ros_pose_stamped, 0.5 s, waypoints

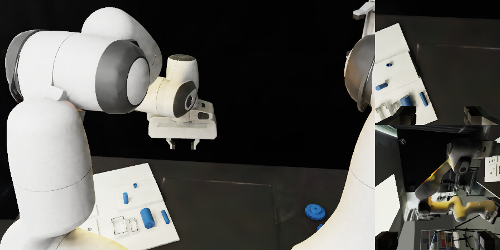R 401 -310 615, -40 91 -11, 4 -10 -99, 78. L 498 77 236, 0 0 -100, -1 -100 0, 48. Camera -387 31 880, 84 3 -54, 4 -100 0
right_pose: {position: {x: 0.4013, y: -0.3103, z: 0.6152}, orientation: {x: -0.727, y: -0.153, z: 0.139, w: 0.654}}
right_gripper: {position: 0.0780}
left_pose: {position: {x: 0.4979, y: 0.0771, z: 0.2356}, orientation: {x: 1.000, y: -0.003, z: 0.001, w: 0.000}}
left_gripper: {position: 0.0477}

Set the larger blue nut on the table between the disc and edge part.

right_pose: {position: {x: 0.4011, y: -0.3103, z: 0.6154}, orientation: {x: -0.729, y: -0.152, z: 0.140, w: 0.653}}
left_pose: {position: {x: 0.4993, y: 0.0760, z: 0.2373}, orientation: {x: 1.000, y: -0.001, z: -0.002, w: -0.002}}
left_gripper: {position: 0.0481}
